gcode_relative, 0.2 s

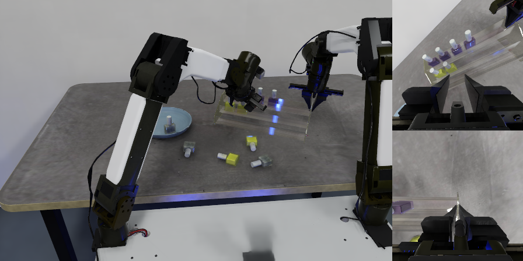R 417 -314 79, 17 -8 -98, -46 -89 0, 4. L 423 -86 111, 63 -34 -69, -69 -65 -31, 34. Camera -478 156 581, 84 -7 -53, -9 -100 -1

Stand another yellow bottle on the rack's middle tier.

T1 G91 G1 X0.0 Y0.0 Z0.0 A0.0 B0.0 C0.0 S0.0
T2 G91 G1 X-15.3 Y-0.5 Z-3.3 A5.8 B-0.8 C-5.6 S34.4
